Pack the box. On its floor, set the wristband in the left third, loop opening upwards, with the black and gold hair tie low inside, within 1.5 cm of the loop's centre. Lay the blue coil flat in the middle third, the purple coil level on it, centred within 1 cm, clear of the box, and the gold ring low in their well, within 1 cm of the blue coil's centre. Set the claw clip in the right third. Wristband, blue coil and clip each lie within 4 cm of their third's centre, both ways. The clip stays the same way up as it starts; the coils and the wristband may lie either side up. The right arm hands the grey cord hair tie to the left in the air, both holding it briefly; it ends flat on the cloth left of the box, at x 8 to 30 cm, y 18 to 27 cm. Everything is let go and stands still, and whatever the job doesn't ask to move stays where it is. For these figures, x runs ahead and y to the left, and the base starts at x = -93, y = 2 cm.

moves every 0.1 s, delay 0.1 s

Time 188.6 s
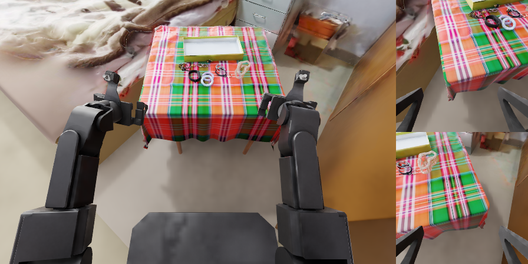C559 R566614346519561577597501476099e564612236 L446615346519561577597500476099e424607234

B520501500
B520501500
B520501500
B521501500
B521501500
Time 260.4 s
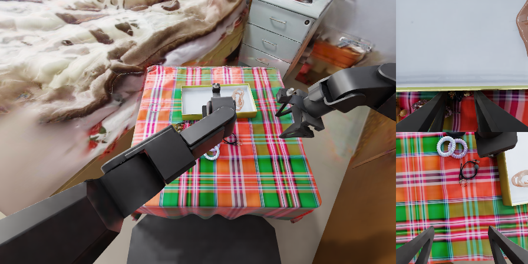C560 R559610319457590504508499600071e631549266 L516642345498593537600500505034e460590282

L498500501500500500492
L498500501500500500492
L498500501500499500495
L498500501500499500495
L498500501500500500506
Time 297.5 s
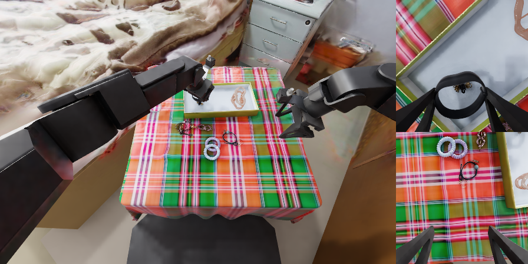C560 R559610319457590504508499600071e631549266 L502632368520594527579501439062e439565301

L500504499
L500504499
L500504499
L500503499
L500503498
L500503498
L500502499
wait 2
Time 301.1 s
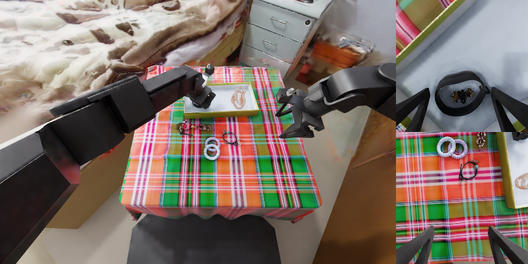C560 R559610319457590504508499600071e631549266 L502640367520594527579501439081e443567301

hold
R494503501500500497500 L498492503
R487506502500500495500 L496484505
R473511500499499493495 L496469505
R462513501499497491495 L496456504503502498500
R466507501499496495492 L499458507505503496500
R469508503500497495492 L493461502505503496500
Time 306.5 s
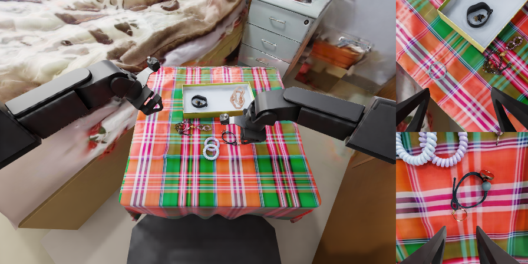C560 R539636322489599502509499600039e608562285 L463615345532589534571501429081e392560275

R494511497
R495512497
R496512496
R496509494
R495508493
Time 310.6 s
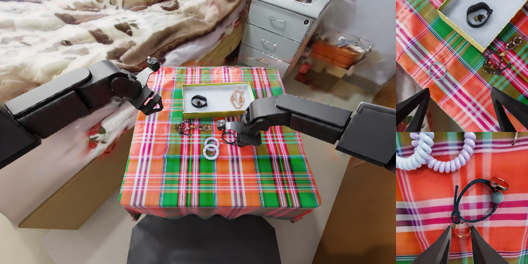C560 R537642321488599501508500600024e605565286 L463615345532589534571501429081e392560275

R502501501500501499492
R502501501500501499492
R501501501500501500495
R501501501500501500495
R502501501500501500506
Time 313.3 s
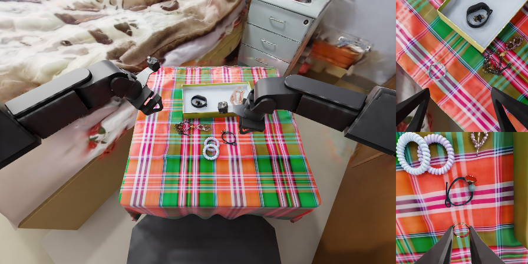C560 R537628327488599500515501599021e606559289 L463615345532589534571501429081e392560275

R483485542503505502500
R485488543502506502500
R485490543502506503500
R487491543502507503500
R488493542502507502500
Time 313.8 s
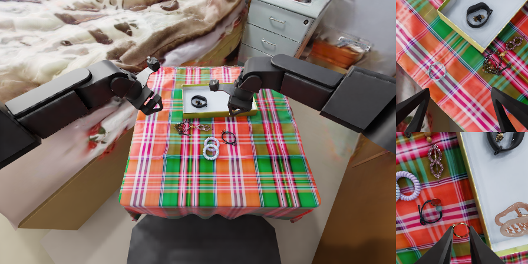C560 R530626343485599503524501597021e597557296 L463615345532589534571501429082e392560275

R487496541502506502500
R487499541502506502500
R489501541502507501500
R493509532501506501500
R497515523501505500500
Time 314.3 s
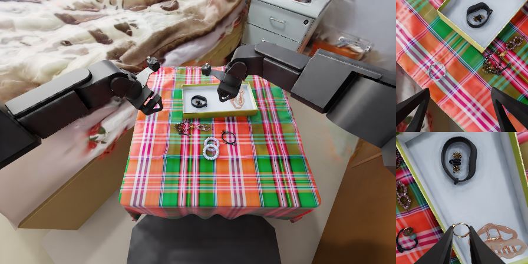C560 R522629362480598507534501594021e580555304 L463615345532589534571501429082e392560275

R502517515500505499500
R501514511500503499500
R500506509
R500503506
R500501506
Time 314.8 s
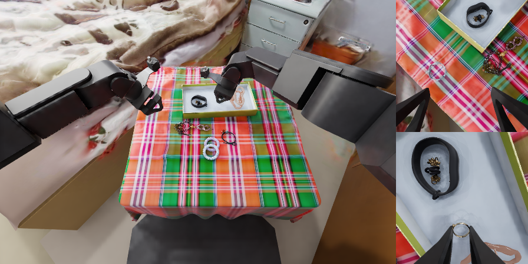C560 R521638366480598507539501592021e568555307 L463615345532589534571501429082e392560275

R500501505
R498501505
R497501504
R498501504
R498501504
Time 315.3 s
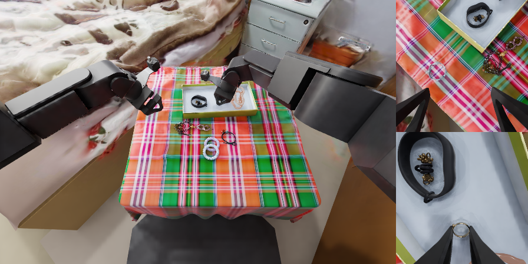C560 R521641367480598508539501592021e564555307 L463615345532589534571501429082e392560275

R499500504
R499498502
R500497502
R499497502
R499497502
R499497502
R500497502
R500497502
R499497502
R499497502
R499497502
R499497502
R499497502
R500497501
R499497501
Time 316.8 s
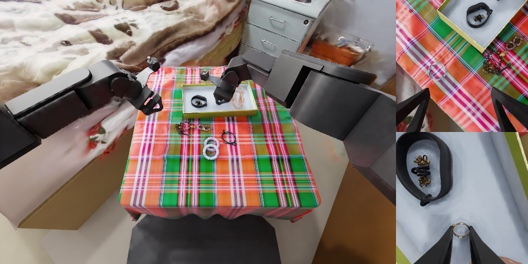C560 R521642368480598508539500592021e562555308 L463615345532589534571501429082e392560275

R499497502501500501520
R501497502500500500520
R501497501500500500513
R499497502
R499496502
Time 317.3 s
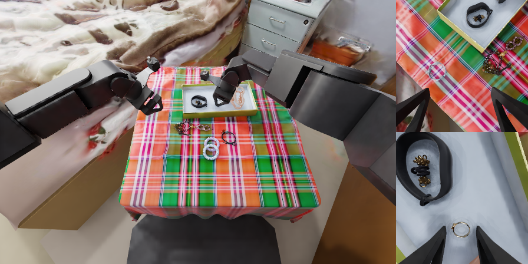C560 R521642368480598508540500592039e562554308 L463615345532589534571501429082e392560275

R499497501
R499497501
R501488504
R504479506
R501466505502504502500
R505457506504509503500
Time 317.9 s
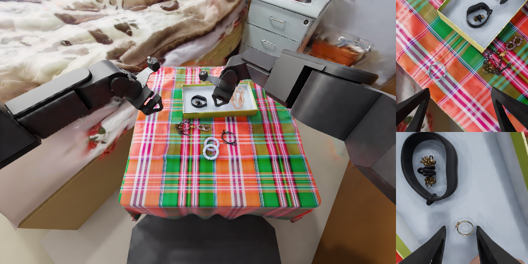C560 R521639367483598507541500591040e564555307 L463615345532589534571501429082e392560275

R500457494505512505506
R493464482504514505506
R483474466504512507508
R483477463505513506505
R486480461505513506507
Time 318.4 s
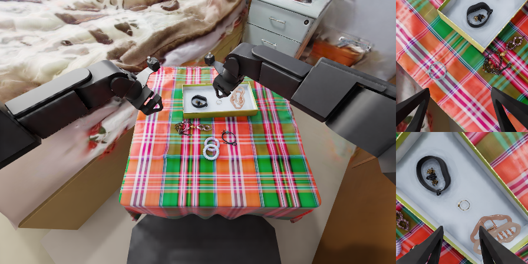C560 R522624363485597518567496574047e583561300 L463615345532589534571501429082e392560275

R489483462505514505505
R491487462504514504507
R490489461504514504505
R492491462504515504506
R491493461504515505505
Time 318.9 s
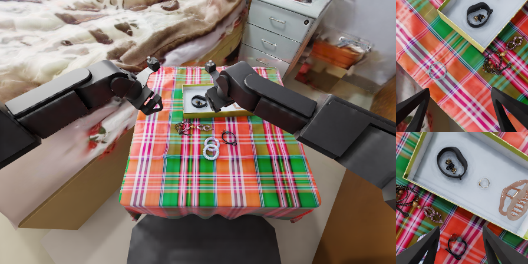C560 R518620345489595530587494549057e588573290 L463615345532589534571501429082e392560275

R490495460504515504507
R487496459503514504505e493510494
R481498458503513505506e487506500
R482497460504512504505
R483500460503513504507
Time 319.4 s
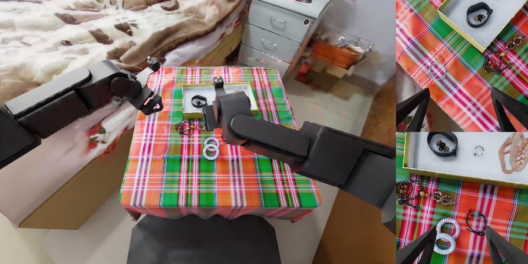C560 R517620329498591541599495515065e585580285 L463615345532589534571501429082e392560275

R484507458501513504505e475493516
R487505473500506503500e483486520
R492502491503501499500
R496505496504507502500
R495514489500507502500
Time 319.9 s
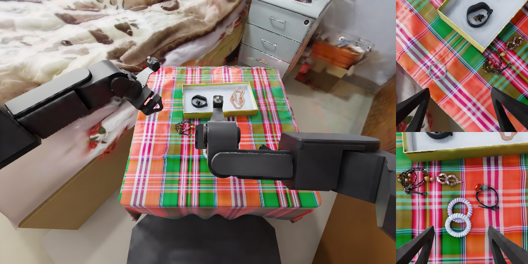C560 R513623316502590544600499498070e577581288 L463615345532589534571501429082e392560275

R497515487497506501500
R499507497499503501500
R500502505
R499505500
R499508495497501501500
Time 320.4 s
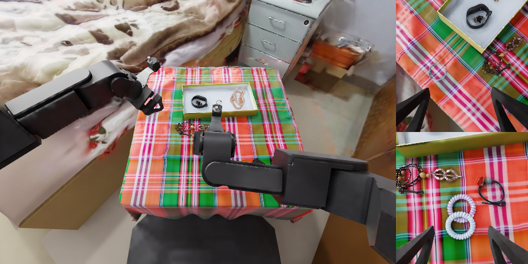C560 R512629313504589546600500491070e575589279 L464614345533588534571501429082e392560275

R498505499e499513481
R499504502e499514479
R500508497498502502500
R500505498
R499499501
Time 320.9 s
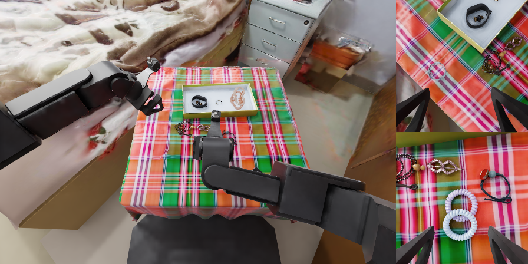C560 R512634312504589545600499492070e574595272 L464615345533588534571501429082e392560275

R498497500e499502495
R498497500e499502495
R499498500
R500498500
R499497500
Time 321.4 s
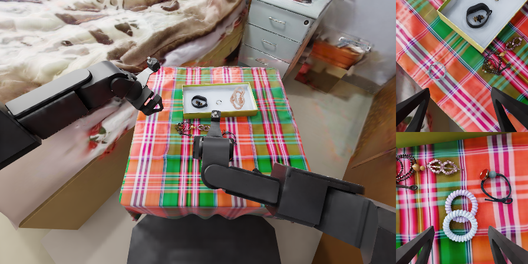C560 R512634313504589545600499491070e574596270 L463615345533588534571501429082e392560275

R499498500
R499498500
R499497500
R499497500
R499497500
R499497500
R499497500
R498503499
R497509498
R497509496
R499508497e497508484
R500506502e497508484
R501509498
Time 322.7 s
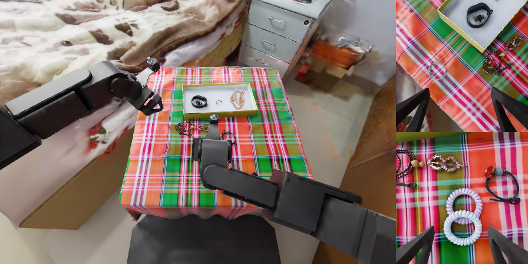C560 R511637313503590544600500493070e573598267 L463615345533588534571501429082e392560275

R501506499
R501504501
R500505501
R500507499e497505487
R500505498e497504489
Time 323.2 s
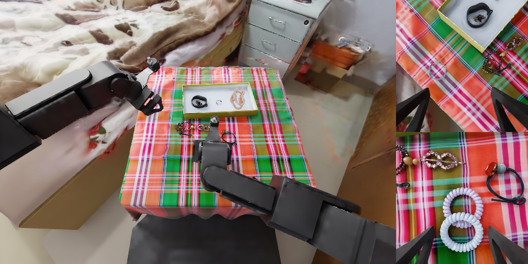C560 R511641313504589545600500492070e572601262 L463615345533588534571501429082e392560275

R500501499
R500498501
R500497502
R500497502
R500497502
R500497502
R500497502
R500498502
R500498501
R500498501
R500498501
hold
R500498501
R500498501
hold
R500499500500500501495
R500499500500500501495
R500498500499500500492
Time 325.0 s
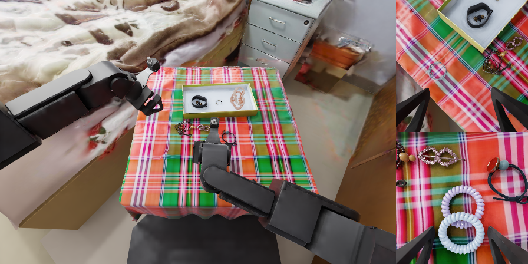C560 R511642312504590544600501491067e571602260 L463615345533588534571501429082e392560275

R500499499499500500492
R499499500500500500492
R499499499500500500492
R499498500500499500492
R499499499500499500492
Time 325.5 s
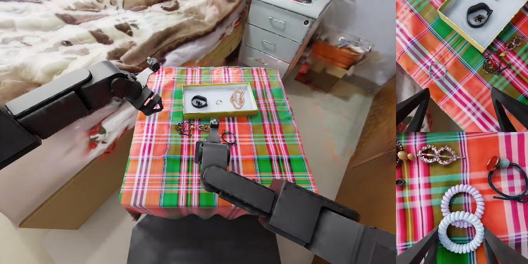C560 R511642312503590543600501491054e571602260 L463615345533588534571501429082e392560275

R500499499501500500495
R500499499500500500495
R499498500500500500506
R499498500
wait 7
R501489501
R501480502
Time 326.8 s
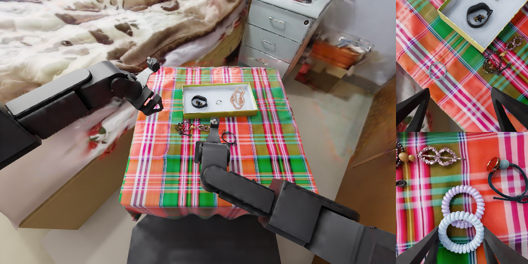C560 R511642312503590544600501491054e571602260 L463615345533588534571501429082e392560275

R501468506501493499500
R503460510501488499500
R510462519501485498500e526477527
R513468525501483497500e529474527
R513476529499482498500
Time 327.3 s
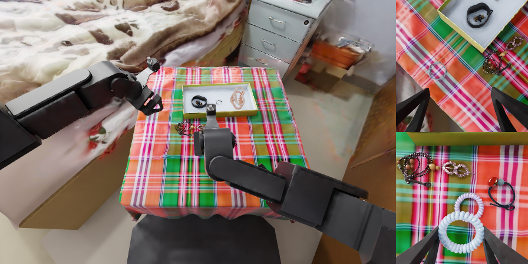C560 R509629314497592539600500508054e576595270 L463615345533588534571501429082e392560275

R516478536500482497500
R519483539500484497500
R519487541500485497500e525464527
R521493542499486496500e523462527
R525495545500485493500
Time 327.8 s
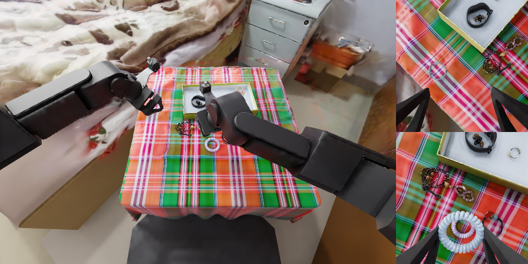C560 R510621328483593532590501544054e586582282 L463615345533588534571501429082e392560275

R523501540498485494500
R522502541498485495500
R524501544498486495500
R526501545498487495500
R526504543498487494500
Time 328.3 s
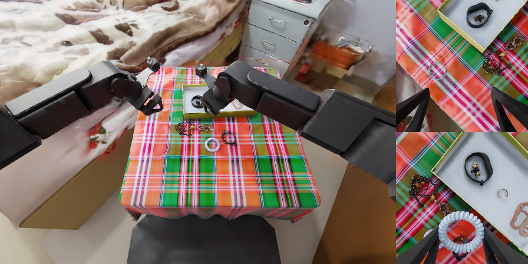C560 R512620344478595523571499571054e589569292 L463615345533588534571501429082e392560275

R523507541497486494500
R518509540497486495500
R512509538497486496500
R511507525497493497500
R513513518498497497500
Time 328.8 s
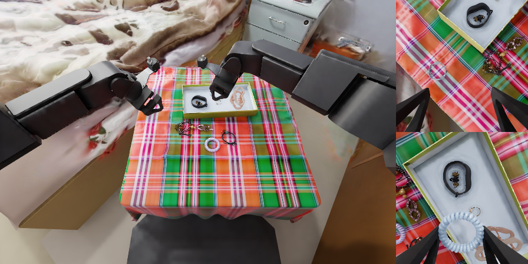C560 R518623363478597512543499590054e581555304 L463615345533588534571501430082e392560275

R511519511498494498500
R509519512498494496500
R507508510499497497500
R509505508500501497500
R509507505
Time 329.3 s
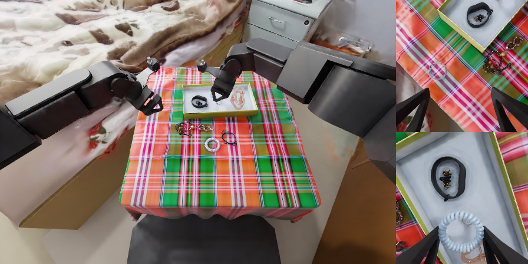C560 R519631367478597506534502594054e570552308 L463615345533588534571501430082e392560275

R507510502
R503508500
R502508499
R503508500
R504508500
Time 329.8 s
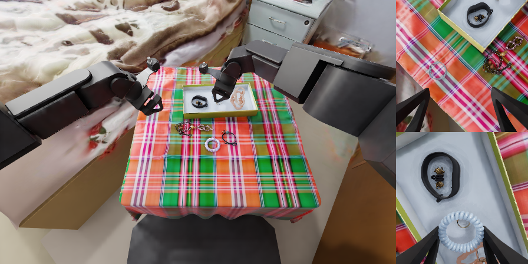C560 R520634368478597507535501594054e567552308 L463615345533588534571501429082e392560275

R504506499
R504504499
R503503499
R503502499
R502501498
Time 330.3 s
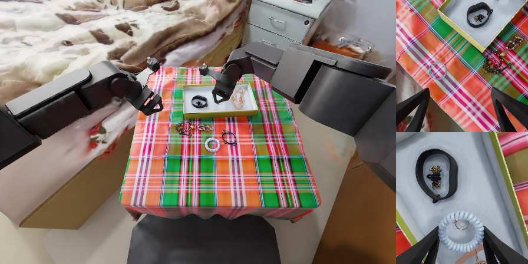C560 R520636368479597508535500594054e566552308 L463615345533588534571501429082e392560275

R502501499
R502501499
R502501499
R503501499
R502500499
R502500499
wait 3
R503504499
R504508498
R505509498
R503508497
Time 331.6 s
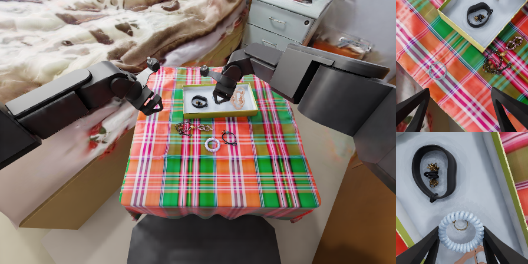C560 R521637369479597508535500594054e564552309 L463615345533588534571501429082e392560275

R501509497
R500509497
R501510497
R502509497
R503507497
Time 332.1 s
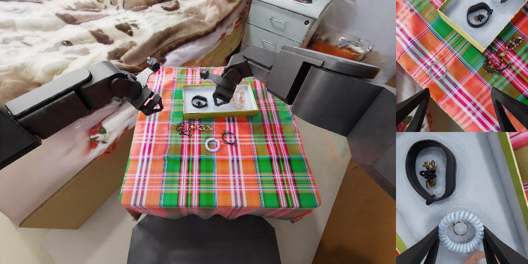C560 R521640368479597508534500594054e561552309 L463615345533588534571501429082e392560275

R502504497
R501503497
R500502497
R500502497
R500502497
R500502497
R500502497
R500502497
R500502497
R500502497
R500502497
R500502498
hold
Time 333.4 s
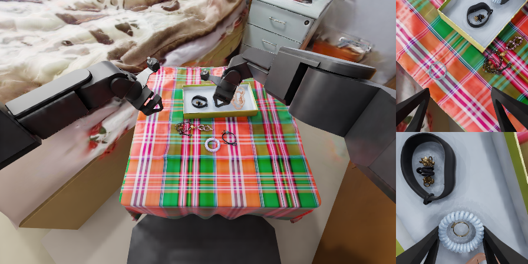C560 R521641368479598508535500594054e560553309 L463615345533588534571501429082e392560275

Re503501499
Re504501499
R496499498499502503500
R497499498
R498499499
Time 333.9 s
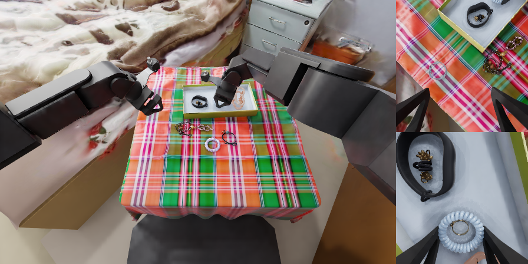C560 R522642368481598508534499594054e560553308 L463615345533588534571501429082e392560275

hold
hold
R498498500500501501522
R498498500500501501522
R500499499500500501514
hold
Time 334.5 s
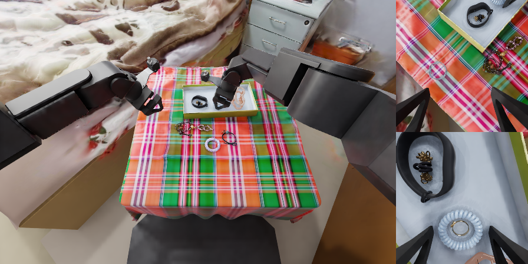C560 R522642368481598508535499594073e560554308 L463615345533588534571501429082e392560275

hold
hold
hold
R503490502
R506481505
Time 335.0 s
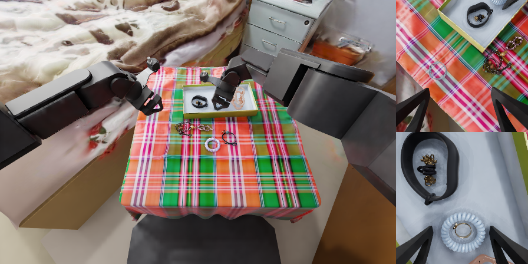C560 R521642367481598507534500594074e562554308 L463615345533588534571501429082e392560275

R506465505
R507454502
R497452484503499503500
R489457467503498503500
R484474455502495504500
